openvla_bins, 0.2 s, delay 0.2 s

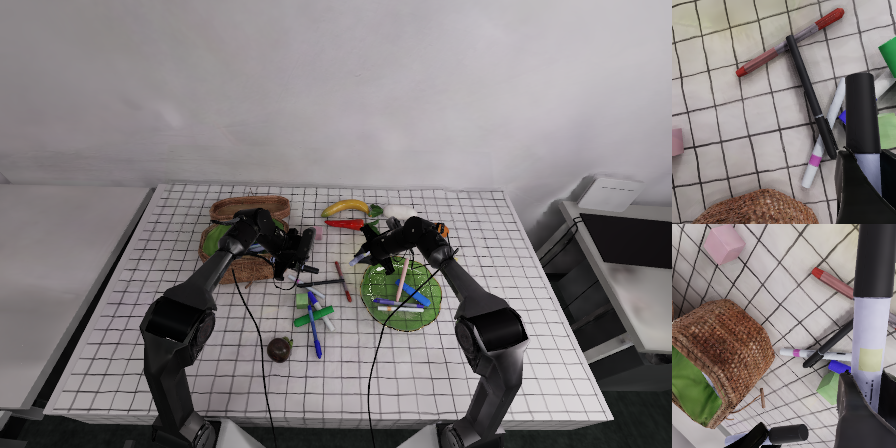R 70 92 871, -55 34 76, 51 86 -2, 14. L -101 115 859, 37 55 75, -21 84 -51, 15. Camera 894, 3 -63 -78

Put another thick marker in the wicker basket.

110 128 130 152 117 118 0 109 115 131 130 116 110 0
